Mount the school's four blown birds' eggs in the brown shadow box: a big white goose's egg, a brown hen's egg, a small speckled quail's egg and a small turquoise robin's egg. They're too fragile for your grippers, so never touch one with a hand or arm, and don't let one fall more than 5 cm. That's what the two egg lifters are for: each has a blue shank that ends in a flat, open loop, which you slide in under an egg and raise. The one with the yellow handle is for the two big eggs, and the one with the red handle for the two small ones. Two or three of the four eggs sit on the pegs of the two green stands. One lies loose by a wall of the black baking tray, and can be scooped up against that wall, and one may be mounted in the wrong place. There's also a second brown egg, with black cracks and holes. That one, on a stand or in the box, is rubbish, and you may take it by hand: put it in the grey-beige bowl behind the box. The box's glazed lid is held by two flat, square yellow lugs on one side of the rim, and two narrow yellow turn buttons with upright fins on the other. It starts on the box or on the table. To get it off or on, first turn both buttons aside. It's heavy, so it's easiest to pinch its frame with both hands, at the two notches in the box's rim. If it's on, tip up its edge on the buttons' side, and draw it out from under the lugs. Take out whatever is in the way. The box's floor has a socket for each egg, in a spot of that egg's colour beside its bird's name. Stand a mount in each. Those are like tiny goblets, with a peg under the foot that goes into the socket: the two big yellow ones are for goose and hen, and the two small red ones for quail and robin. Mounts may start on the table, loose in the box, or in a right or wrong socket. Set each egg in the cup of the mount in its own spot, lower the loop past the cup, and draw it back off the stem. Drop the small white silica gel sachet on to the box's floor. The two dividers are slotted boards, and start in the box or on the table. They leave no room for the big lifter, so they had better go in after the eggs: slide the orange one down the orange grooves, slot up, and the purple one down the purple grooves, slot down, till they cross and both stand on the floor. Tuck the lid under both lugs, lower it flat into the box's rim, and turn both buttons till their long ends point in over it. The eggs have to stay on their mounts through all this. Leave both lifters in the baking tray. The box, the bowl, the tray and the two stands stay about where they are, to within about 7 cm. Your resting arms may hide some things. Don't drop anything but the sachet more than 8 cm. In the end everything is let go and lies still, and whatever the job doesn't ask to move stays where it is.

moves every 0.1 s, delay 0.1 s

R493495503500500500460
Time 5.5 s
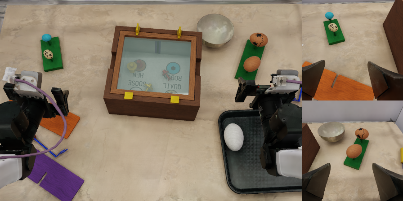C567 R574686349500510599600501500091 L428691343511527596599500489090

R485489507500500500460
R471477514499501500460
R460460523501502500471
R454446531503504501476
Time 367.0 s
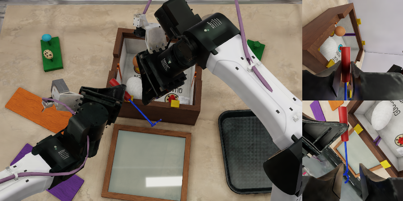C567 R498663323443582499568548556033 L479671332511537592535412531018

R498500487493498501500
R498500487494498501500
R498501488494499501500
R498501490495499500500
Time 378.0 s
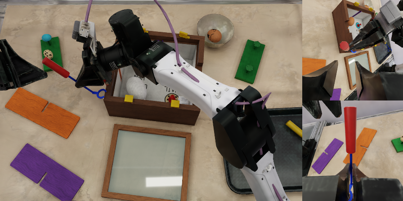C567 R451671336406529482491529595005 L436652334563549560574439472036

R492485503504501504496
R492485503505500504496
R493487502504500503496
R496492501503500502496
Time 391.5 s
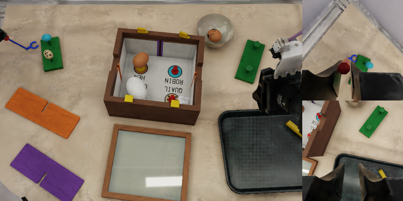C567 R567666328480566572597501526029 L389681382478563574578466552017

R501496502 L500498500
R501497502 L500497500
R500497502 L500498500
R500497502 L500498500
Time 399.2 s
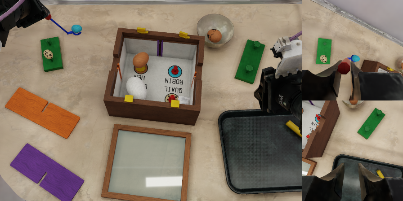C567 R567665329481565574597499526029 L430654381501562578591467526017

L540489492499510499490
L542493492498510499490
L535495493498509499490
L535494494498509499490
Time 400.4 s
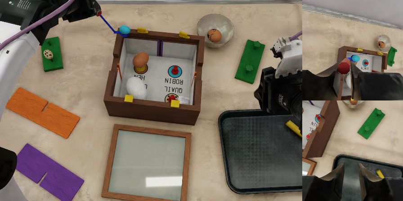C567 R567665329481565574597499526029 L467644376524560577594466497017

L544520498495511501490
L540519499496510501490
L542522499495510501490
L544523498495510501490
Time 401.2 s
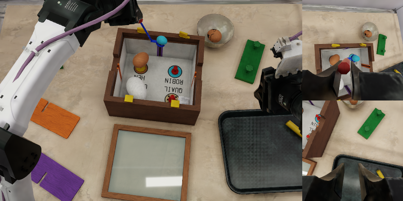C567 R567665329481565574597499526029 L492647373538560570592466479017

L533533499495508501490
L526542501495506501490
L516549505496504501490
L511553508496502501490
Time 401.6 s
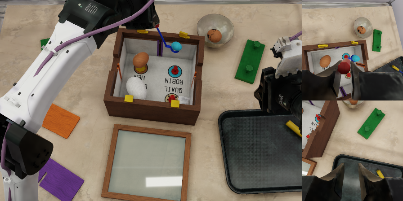C567 R567665329481565574597499526029 L502651372543561566590466472017

L508551508497502501490
L508540508
L508533508
L507529506
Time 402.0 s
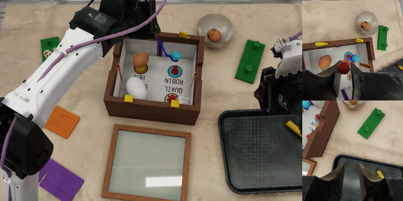C567 R567665329481565574597499526029 L502662372543563565590467472017

L506526505
L505522504
L505521503
L504521502
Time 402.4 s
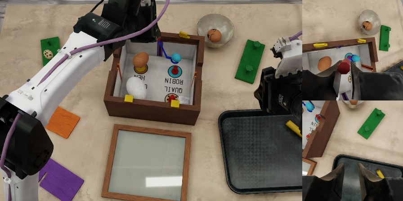C567 R567665329481565574597499526029 L503666373543563565590467472017

L503523501
L503524500
L503518500
L504513501
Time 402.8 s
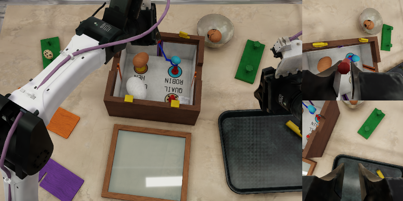C567 R567665329481565574597499526029 L503669373543563565590467472017

L504511501
L503511501
L503511500
L503512500
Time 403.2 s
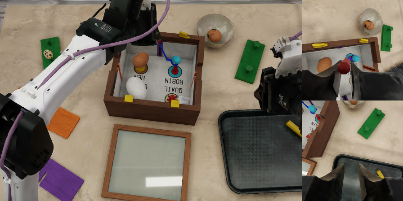C567 R567665329481565574597499526029 L503669373543562565590467472017

L502511500
L502510500
L501508501
L500508501
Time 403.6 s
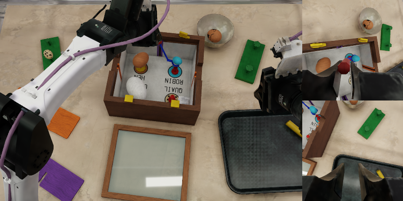C567 R567665329481565574597499526029 L504670373544562565589466471017

L500508501
L500507500
L499505500
L499502500
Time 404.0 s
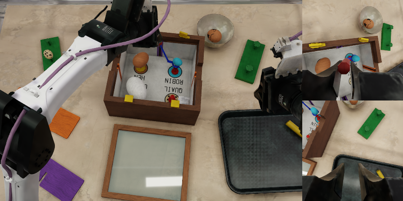C567 R567665329481565574597499526029 L504672373544563564590466471017

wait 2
L499502500
L499504500499499500490
L500506501
L500507501498499501490
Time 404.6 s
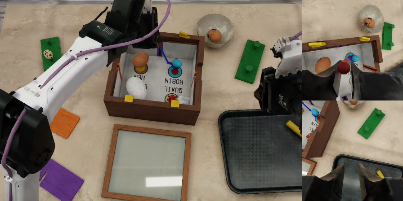C567 R567665329481565574597499526029 L504673373544564563590466471017

L500508502
L500509502
L500506501
L500504501499499500490
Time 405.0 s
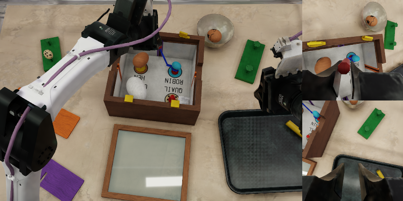C567 R567665329481565574597499526029 L504676373544565562590467472017

L500505501
L500507501498499501490
L500509501
L500509501
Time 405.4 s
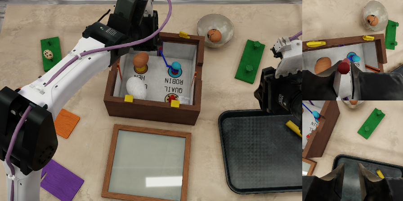C567 R567665329481565574597499526029 L504678373543566562590467472017

L499507501498499501490
L500506501
L500504501
L500502501
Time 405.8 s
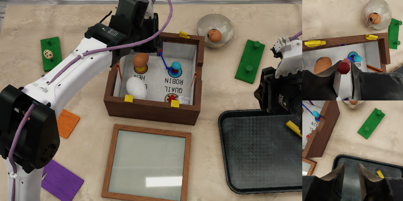C567 R567665329481565574597499526029 L504680373543567561590467473017

hold
L499498501
L500498501
L500498501
L499498501
L499498501
L499498501
L500498501
L499498501
L500498501
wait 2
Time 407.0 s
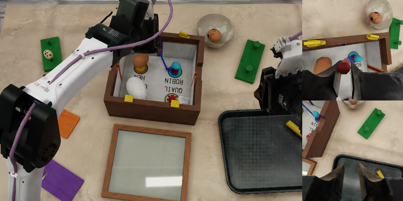C567 R567665329481565574597499526029 L504681373542567560591467473017

hold
hold
hold
hold
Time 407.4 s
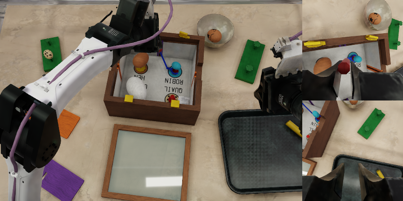C567 R567665329481565574597499526029 L504680373543567560590467473017

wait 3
L496500503
L491500506500498500490
L488500507
L488500508500497500490
L486499509500497500490
L485499509500497500490
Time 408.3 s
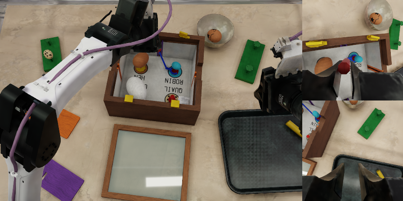C567 R567665329481565574597499526029 L503681374542568561591467474017

L485497509501497500490
L486495508501497500490
L486493507501497500490
L486491507502497499490
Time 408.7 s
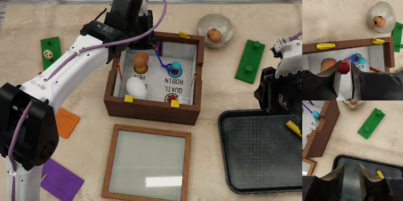C567 R567665329481565574597499526029 L500681376540568562591467476017

L486489507502497499490
L486487507503497499490
L488480505503498498490
L491474502504498498490
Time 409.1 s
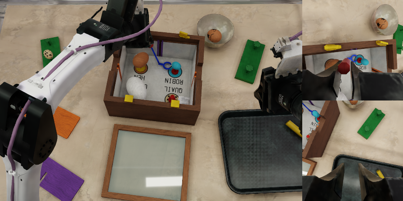C567 R567665329481565574597499526029 L498680377539568562592467478017

L492466499505499497490
L493459498506499497490
L493446498506499497490
L493434499507499497490
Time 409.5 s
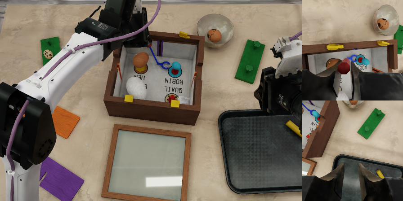C567 R567665329481565574597499526029 L497679377539568562592467479017

L493425499506499497490
L492425496505499498490
L487432493503499499490
L483445492
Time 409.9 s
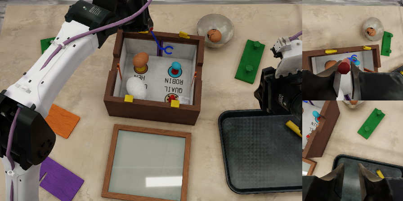C567 R567665329481565574597499526029 L498660379541562567591466476017

L470466491497497501490
L458481492495495502490
L456496493494495503490
L452495492495496502490
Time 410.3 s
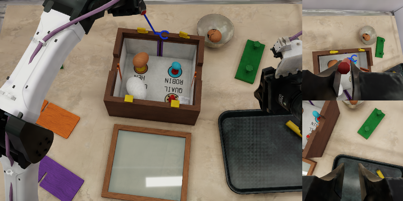C567 R567665329481565574597499526029 L491647379539561569592465480017

L453488490499497501490
L451483487501498500490
L462480488
L463480490504500499490
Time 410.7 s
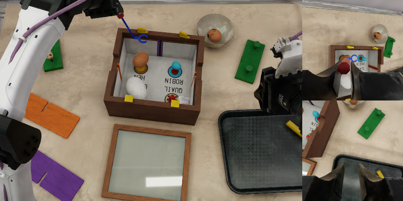C567 R567665329481565574597499526029 L476649379532566568593466489017

L463484491504500499490
L456491492503499500490
L464489495504500500490
L463486497506499500490
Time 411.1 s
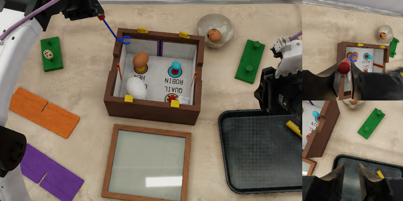C567 R567665329481565574597499526029 L464649377529567568594466494017

L465486496507500499490
L459489494506500499490
L468487495507501499490
L464487497507500500490
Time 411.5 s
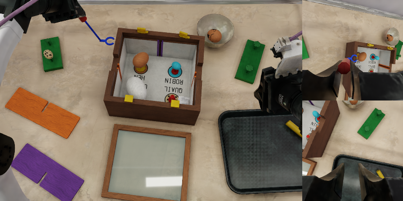C567 R567665329481565574597499526029 L452650376526568569594466498017

L465490496507500500490
L460493495506500500490
L469492495506501500490
L466492496507500501490
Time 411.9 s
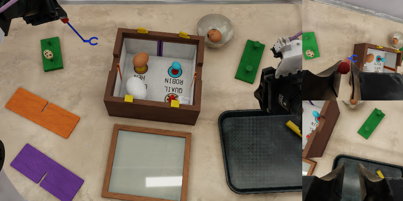C567 R567665329481565574597499526029 L440651376523568570594465503017

L467493495507501501490
L462496494507500501490
L470493495507501500490
L466494496507500501490
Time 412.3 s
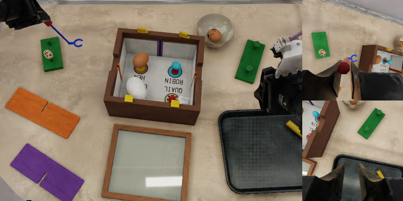C567 R567665329481565574597499526029 L429654376520568571594466507017

L467495497507501501490
L462498496506501501490
L470496495506501501490
L469499496506501501490
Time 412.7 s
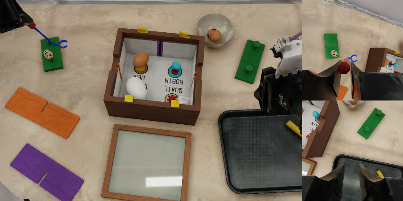C567 R567665329481565574597499526029 L417656375516567573593465511017

L470504496506501501490
L465507496505501501490
L472504497505501501490
L469506498505501502490
